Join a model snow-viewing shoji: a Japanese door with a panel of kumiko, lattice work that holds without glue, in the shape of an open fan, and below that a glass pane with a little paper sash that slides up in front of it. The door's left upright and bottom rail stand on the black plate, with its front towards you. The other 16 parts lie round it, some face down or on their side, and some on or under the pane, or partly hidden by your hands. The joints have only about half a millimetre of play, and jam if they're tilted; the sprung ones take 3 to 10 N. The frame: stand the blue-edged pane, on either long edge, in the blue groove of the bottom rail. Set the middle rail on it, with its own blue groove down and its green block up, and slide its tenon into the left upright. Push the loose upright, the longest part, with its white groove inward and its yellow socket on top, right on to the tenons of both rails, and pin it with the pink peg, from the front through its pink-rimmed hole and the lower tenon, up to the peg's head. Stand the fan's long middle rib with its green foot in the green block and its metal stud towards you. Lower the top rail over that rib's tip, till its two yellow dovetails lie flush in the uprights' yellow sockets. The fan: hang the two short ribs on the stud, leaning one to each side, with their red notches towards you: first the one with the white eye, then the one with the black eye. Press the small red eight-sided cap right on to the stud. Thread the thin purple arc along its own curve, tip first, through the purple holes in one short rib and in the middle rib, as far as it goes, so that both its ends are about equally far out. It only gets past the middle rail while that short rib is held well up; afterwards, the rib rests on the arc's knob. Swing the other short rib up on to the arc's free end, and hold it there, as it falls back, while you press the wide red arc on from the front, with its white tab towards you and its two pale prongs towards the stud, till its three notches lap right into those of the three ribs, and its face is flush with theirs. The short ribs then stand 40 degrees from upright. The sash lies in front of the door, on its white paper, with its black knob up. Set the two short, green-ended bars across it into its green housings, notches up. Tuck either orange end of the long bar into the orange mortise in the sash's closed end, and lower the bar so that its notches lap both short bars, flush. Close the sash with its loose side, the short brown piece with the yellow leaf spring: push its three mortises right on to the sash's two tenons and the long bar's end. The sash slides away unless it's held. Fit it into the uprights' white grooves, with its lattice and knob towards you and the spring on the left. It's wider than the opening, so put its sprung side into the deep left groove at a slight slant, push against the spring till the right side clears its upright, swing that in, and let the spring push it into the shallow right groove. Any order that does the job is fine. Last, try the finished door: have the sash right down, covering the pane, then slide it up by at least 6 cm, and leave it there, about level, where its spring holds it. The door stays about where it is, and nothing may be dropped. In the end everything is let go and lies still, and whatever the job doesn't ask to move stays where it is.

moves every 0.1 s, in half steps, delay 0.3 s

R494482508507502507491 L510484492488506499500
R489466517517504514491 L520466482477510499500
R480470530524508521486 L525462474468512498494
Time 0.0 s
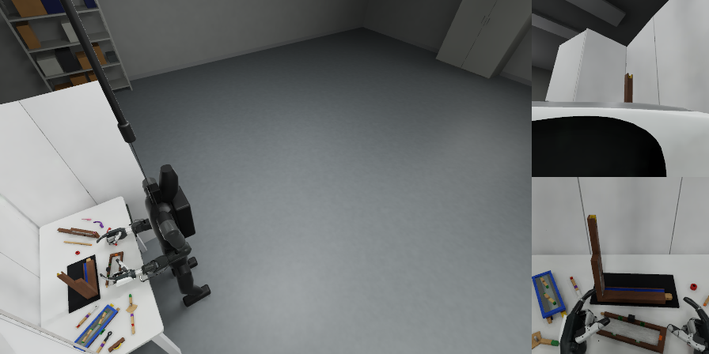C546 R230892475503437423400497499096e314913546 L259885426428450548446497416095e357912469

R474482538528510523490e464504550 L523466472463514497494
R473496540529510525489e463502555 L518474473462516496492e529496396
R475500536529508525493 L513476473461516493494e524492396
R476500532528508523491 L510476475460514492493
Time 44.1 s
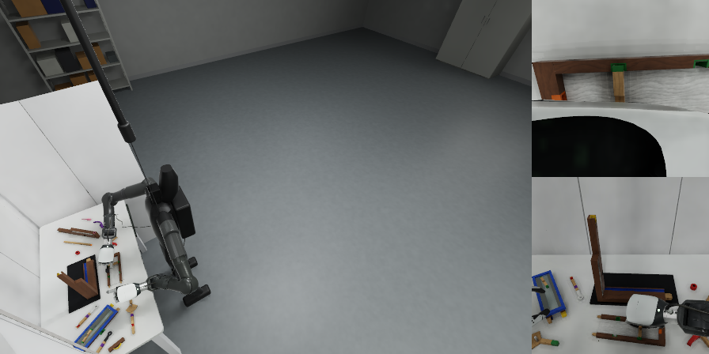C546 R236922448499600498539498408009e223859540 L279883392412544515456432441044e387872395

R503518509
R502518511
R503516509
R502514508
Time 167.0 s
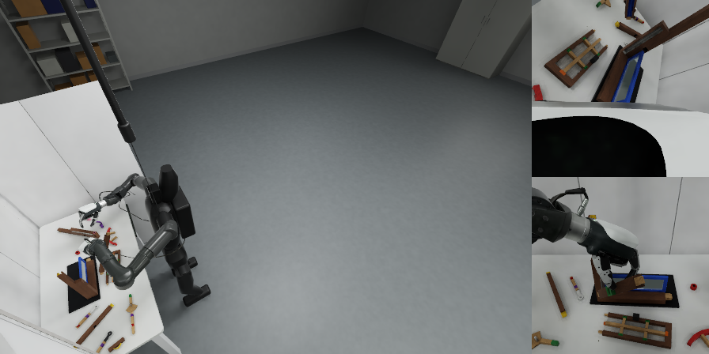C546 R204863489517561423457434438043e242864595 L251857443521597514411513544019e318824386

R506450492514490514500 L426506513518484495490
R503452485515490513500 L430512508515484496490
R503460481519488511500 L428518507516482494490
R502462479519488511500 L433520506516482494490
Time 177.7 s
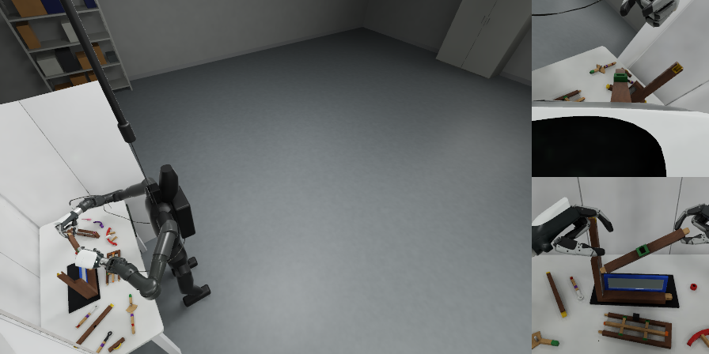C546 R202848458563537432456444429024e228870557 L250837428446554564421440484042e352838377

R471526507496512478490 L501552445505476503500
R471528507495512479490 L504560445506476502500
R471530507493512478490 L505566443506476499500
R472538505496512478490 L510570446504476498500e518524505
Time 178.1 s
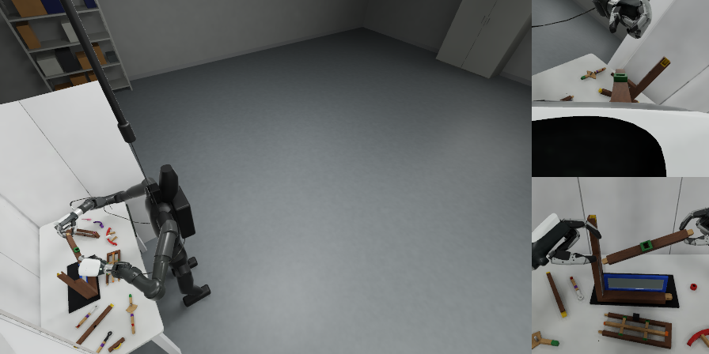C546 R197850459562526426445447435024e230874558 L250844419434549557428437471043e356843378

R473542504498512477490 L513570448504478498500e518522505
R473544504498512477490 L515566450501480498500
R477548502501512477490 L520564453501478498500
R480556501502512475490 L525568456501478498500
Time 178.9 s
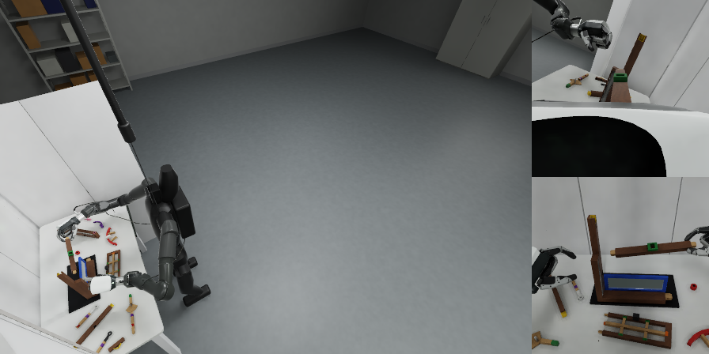C546 R187866461554508416423465447024e235881556 L256866400420548537440438450043e364853380

R505564486508506477490 L550566473499484497500
R511562483510504478490 L554556481498486499500
R514552483508502481490 L552548487500488500500e550540526
R512540486505502486490 L542538492500490500500e548542530
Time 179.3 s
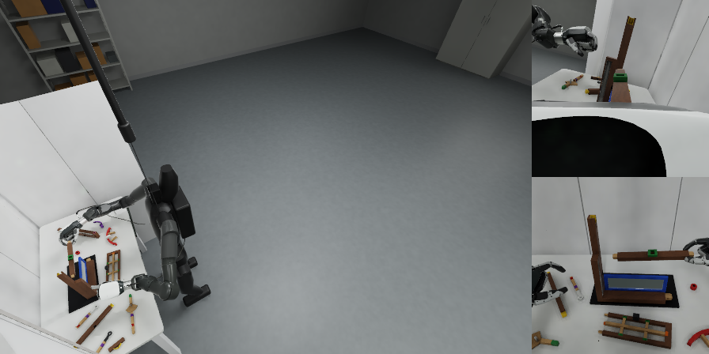C546 R185877460549505413415479451024e237884555 L263877394416548526446437445043e369859383

R513532485503500488490 L541528494502492501500
R516528484505500489490e494494501 L535524502503494499500
R516522484504498491490e493492503 L528510502501496503500
R513520487506498494490 L522500503e533524522
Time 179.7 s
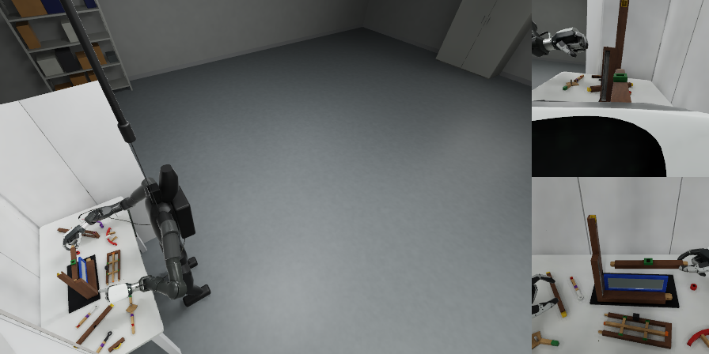C546 R187886458548504412413490452024e239886553 L271883392414547520450435442043e376864387

R508510491 L519498501499498502500e535528526
R509508490501498496490 L521506502
R511508488502498494490e492490502 L519512503503496499500
R511512488502498494490e489488502 L518506502e523522523
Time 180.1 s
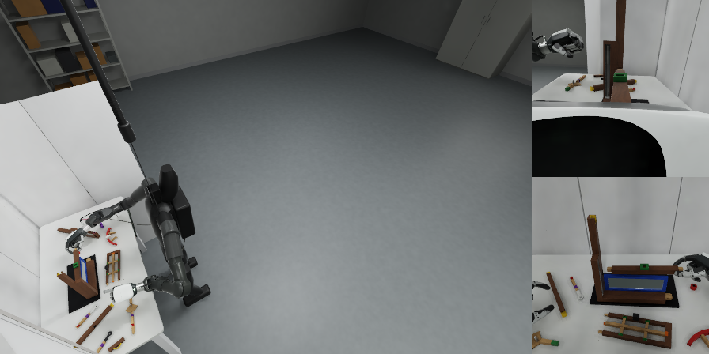C546 R189890456548504412412497452024e238886553 L275881392412545517454432443043e381866390

R507510493504498498490 L512502501e522524525
R502504497 L509508501
L505510503
R501496498 L501504503
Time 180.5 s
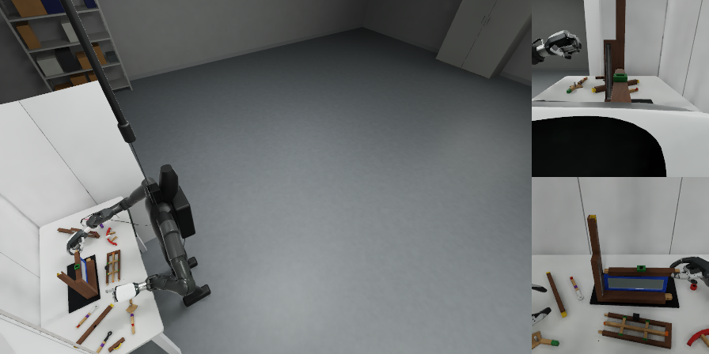C546 R191892454549503413413500451024e238885552 L278882392412545516455432442043e385869393

hold
hold
hold
hold
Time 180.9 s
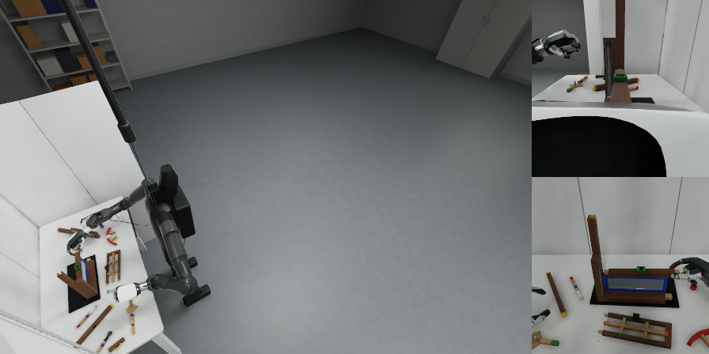C546 R191892454549503413413501451024e237885552 L279883392412546516454433441043e387871394

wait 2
R499506502
R498510503499502502490
R498516503
R501520503
R501520503e496494509
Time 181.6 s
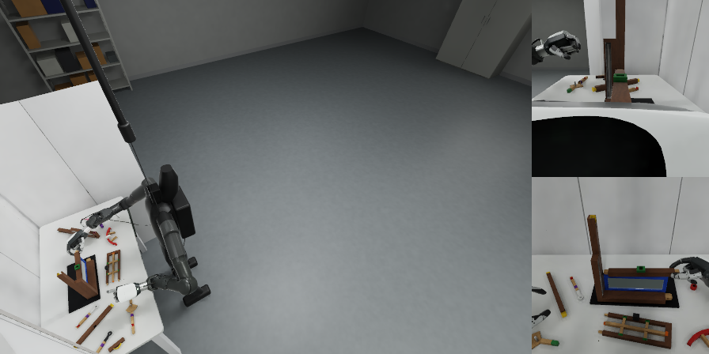C546 R191892454549503413413500451024e237885553 L279883392412545516454433441043e387871394

R502514501e493492510
R501512503
R499506502
R499506502
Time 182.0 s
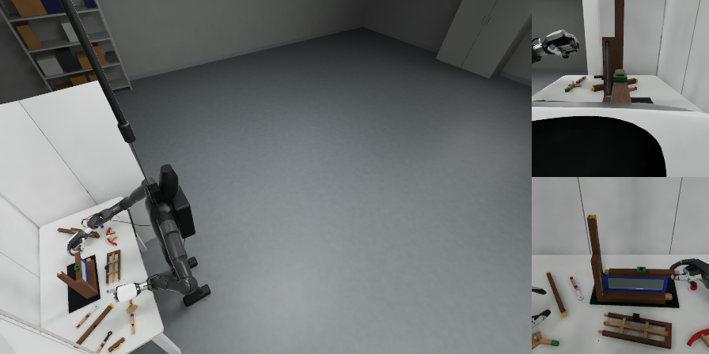C546 R191894454549502413413500451024e237885553 L279883392412545516454433441043e387871394

R499506502
R499506502
R499506502
R499504502
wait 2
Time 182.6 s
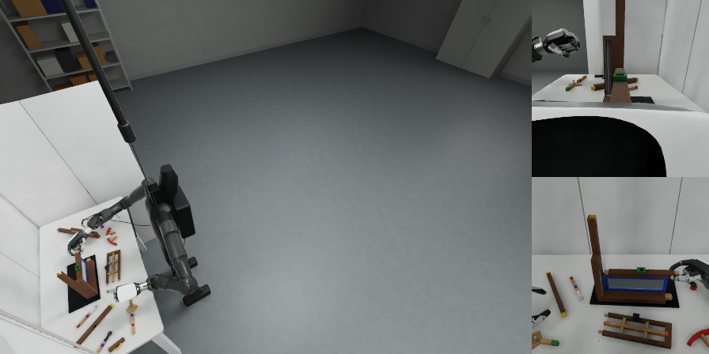C546 R191895454549503413413500451024e237884554 L279883392412545516454433441043e387871394

hold
R502490501
R502478501
R501472498
R499468497
R498480496e484478509
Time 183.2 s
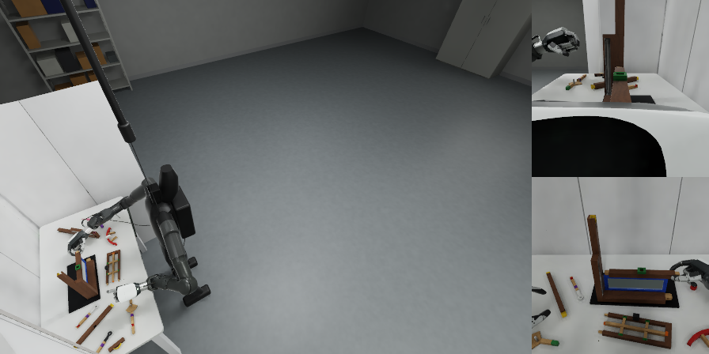C546 R191894455549504413413500451024e237884554 L279883392412545516454433441043e387871394

R498492496e486480510
R499502497
hold
R503494495
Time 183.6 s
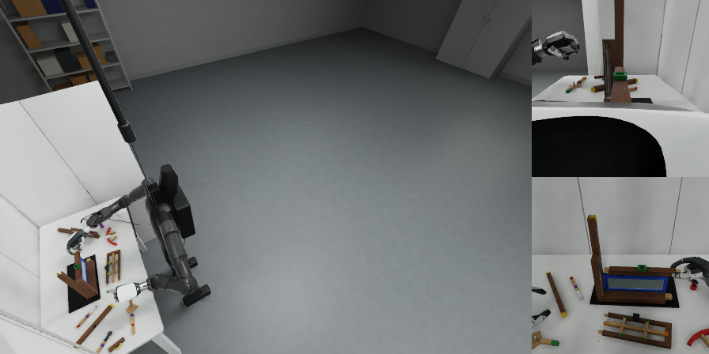C546 R190892455548504413413500452024e235882555 L279883392412545516454433441043e387871394

R502490497
R502490497
R502492497
R503492495
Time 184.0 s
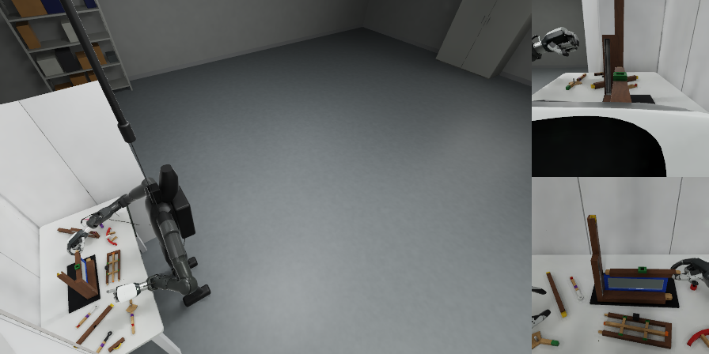C546 R190893455548505413412500452024e235881556 L279883392412545516454433441044e387871394

R502492497
R502494497
R499496497
hold
hold
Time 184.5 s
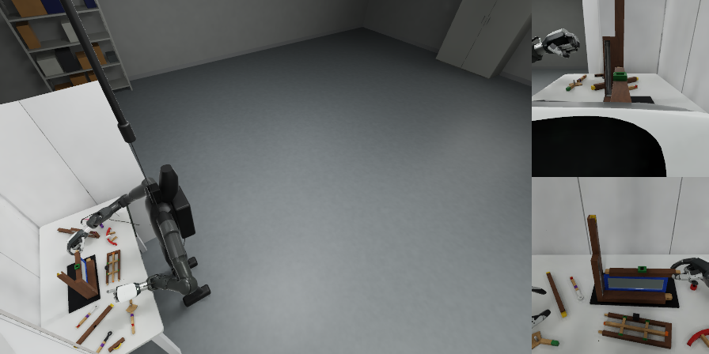C546 R191893455549504413413500451024e234881556 L279883392412545516454433441044e387871394

hold
hold
hold
R504500498497498501490
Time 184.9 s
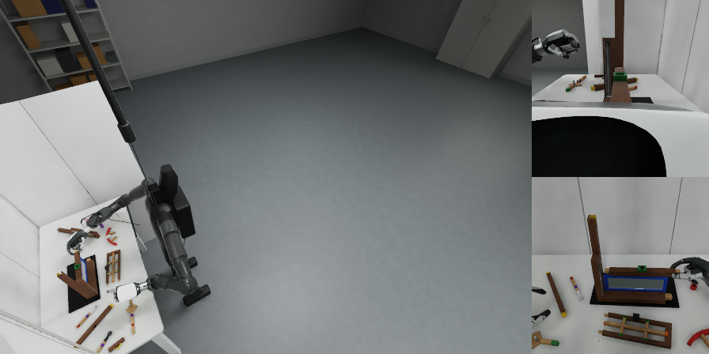C546 R190892455548504413413500452024e234881556 L279883392412545516454433441044e387871394

R505500496
R504504498
R504506501e497494505
R504506501e497494505
R501506503
hold
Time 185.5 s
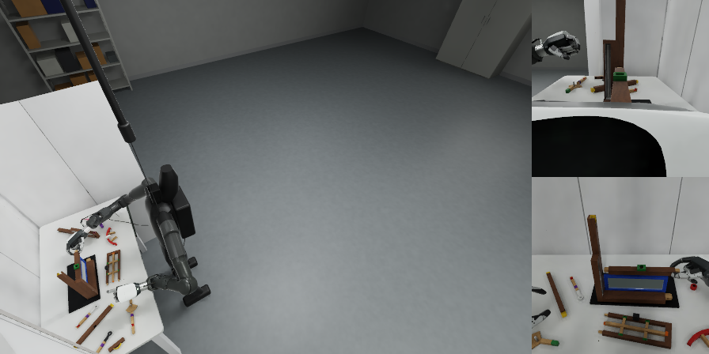C546 R191891454549501413413499451024e234881556 L279883392412545516454433441044e387871394

hold
hold
hold
hold
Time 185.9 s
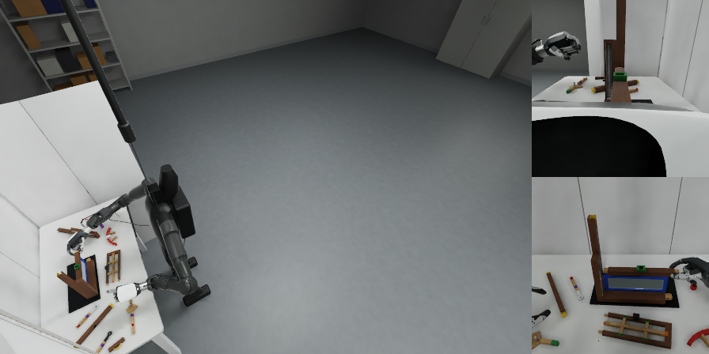C546 R191892454549502413413499451024e234880556 L279883392412545516454433441044e387871394

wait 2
R501500498
R503498499
R500504500
R500512500e494488506
R500512500e490484508
R499514502
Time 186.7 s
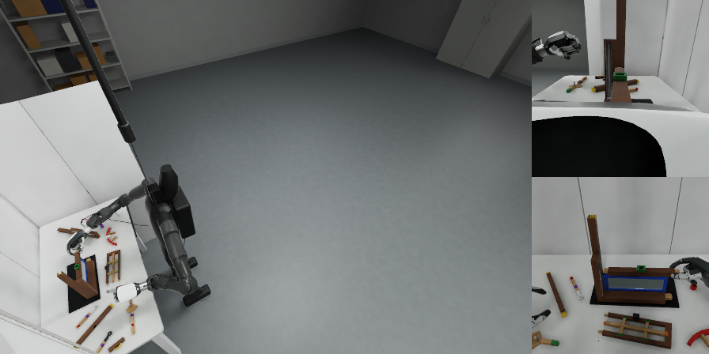C546 R191892454549502413413499451024e234879556 L279883392412545516454433441044e387871394

R497512501
R500508500
R500504500
hold
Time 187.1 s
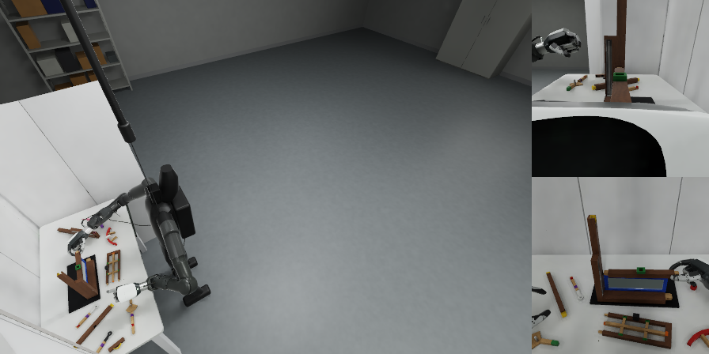C546 R191894454549503413413499451024e233878557 L279883392412545516454433441044e387871394

hold
R503504499
R503504499
hold
R501492498
R503480499
R503474499
R497472501e484474509
R494486501e486474507
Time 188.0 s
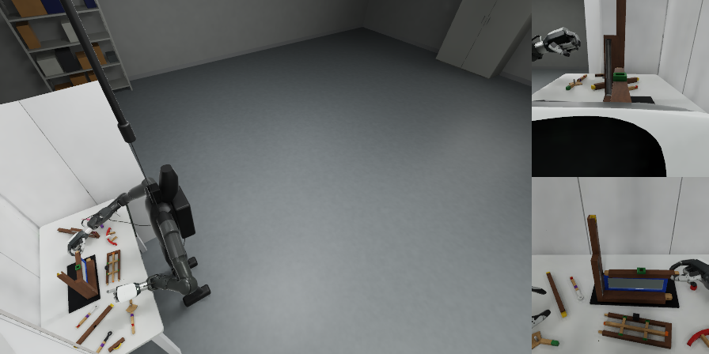C546 R192894454549503413413500450024e232877557 L279883392412545516454433441044e387871394

R496502502
R497508501
R497504501
hold
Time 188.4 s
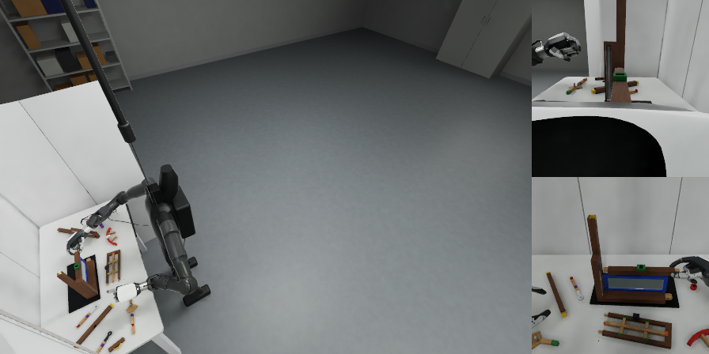C546 R191891454550502413413499450024e231875558 L279883392412545516454433441044e387871394

hold
hold
hold
R501498498502500501490
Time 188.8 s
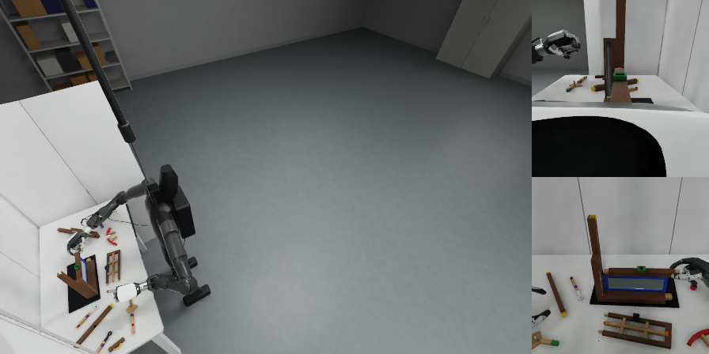C546 R191892454549503413413499451024e231875558 L279883392412545516454433441044e387871394

R501496498503502502490
R498498499
hold
hold
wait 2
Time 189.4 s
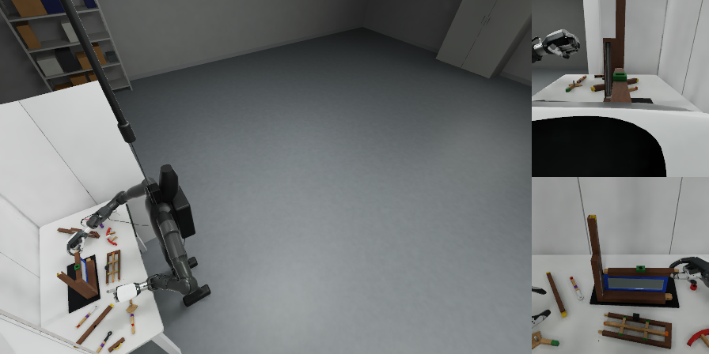C546 R191892454549504413413499451024e231874558 L279883392412545516454433441044e387871394

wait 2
R496500502
R496506502
R499510502
R500514500e493488503
R503518499e493486503
R503514499
R500506500
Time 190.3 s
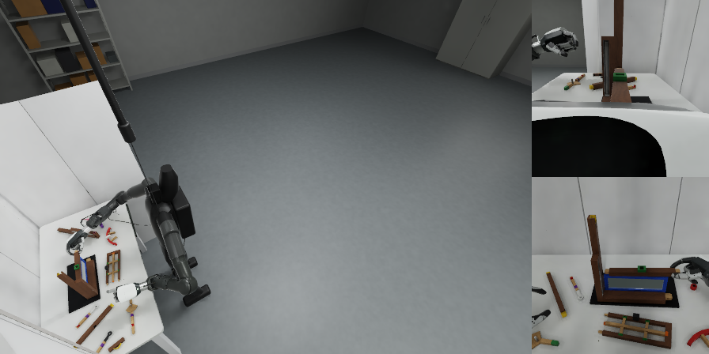C546 R190893454548504412412499452024e230874558 L279883392412545516454433441044e387871394

R502506501
R502506501
R502506501
R502504501
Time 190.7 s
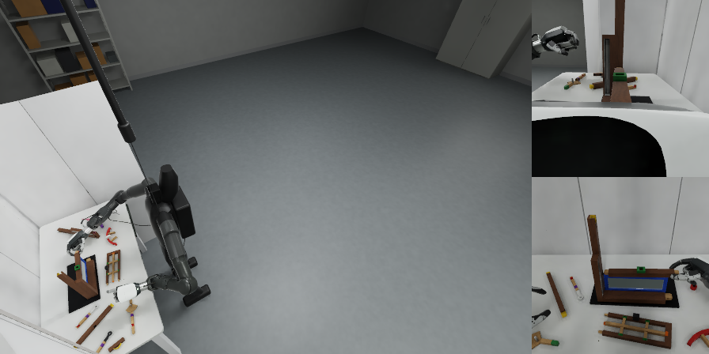C546 R190894454548504413413498452024e230873558 L279883392412545516454433441044e387871394

R502504501
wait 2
R500490500
R500478500
R500474500
R498472499
R499484497e489478502
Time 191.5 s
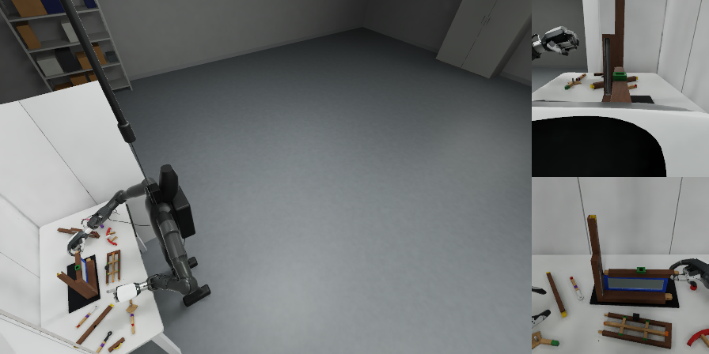C546 R191894454549505413413500451024e229872558 L279883392412545516454433441044e387871394

R497494498e490482501
hold
R497496498
R498490496
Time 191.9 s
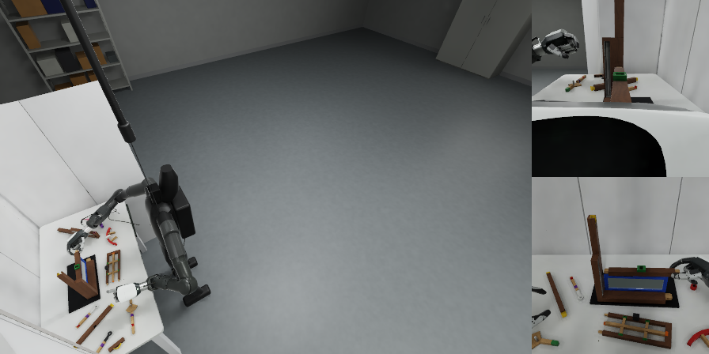C546 R191892454549505413413499451024e228870559 L279883392412545516454433441044e387871394

R498488496
R498490496
R498490499
R499492497
R498494499
R498494499
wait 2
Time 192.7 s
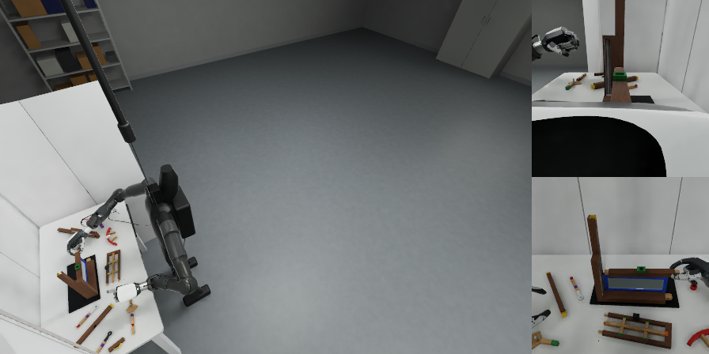C546 R191893454548505413413499451024e228869559 L279883392412545516454433441044e387871394

hold
hold
R502500501
R505500503
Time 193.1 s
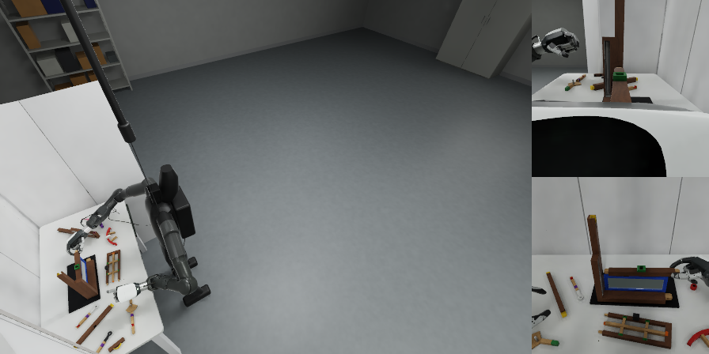C546 R190892454548505413412499452024e228869559 L279883392412545516454433441044e387871394

R504506505
R501514503
R502520501e496494499
R504524501e497494498
R507520500
R500506500
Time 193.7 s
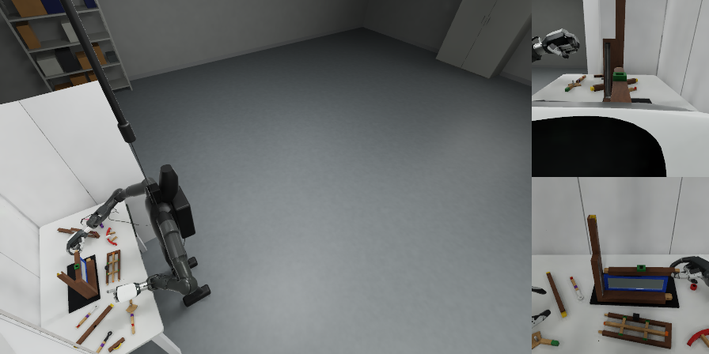C546 R190892454548503412412498452024e228869559 L279883392412545516454433441044e387871394

hold
hold
R503504499
R503502499
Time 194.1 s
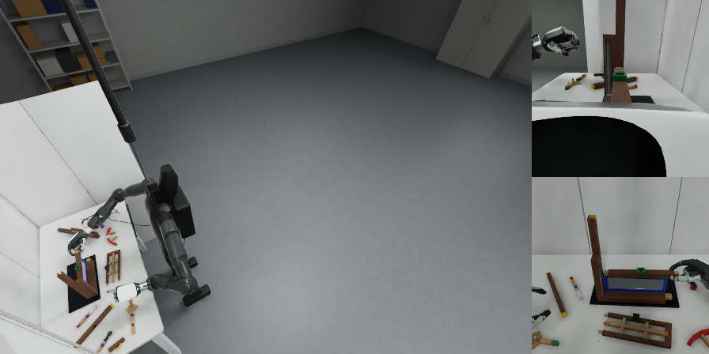C546 R191894454548504412412499452024e227868559 L279883392412545516454433441044e387871394

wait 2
R499492502
R499480502502502501490
R498476503
R500474500
R498488499
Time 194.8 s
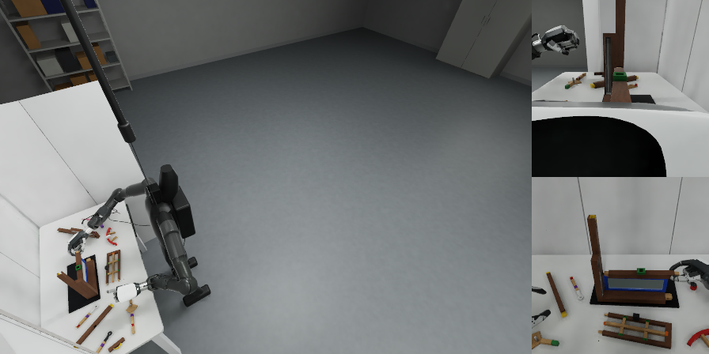C546 R191894454548505412412499452024e227868559 L279883392412545516454433441044e387871394

R498502499e494488498
R498506499e494486498
R499504502
hold
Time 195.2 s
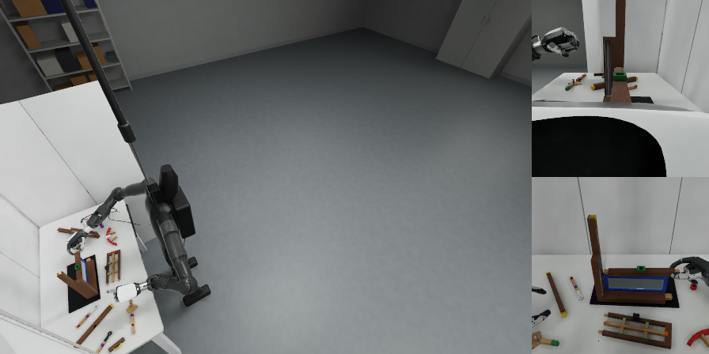C546 R191891454548505412412499452024e226866560 L279883392412545516454433441044e387871394

R496496502
hold
hold
hold
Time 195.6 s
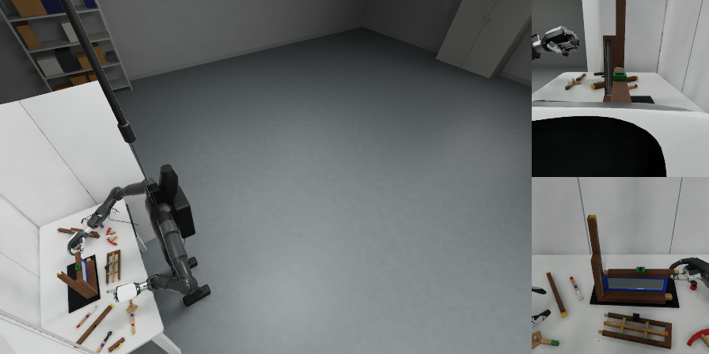C546 R192892454548506412412499452024e226865559 L279883392412545516454433441044e387871394

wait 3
R499500497497498501490
R496502495
R498504496
R503502495
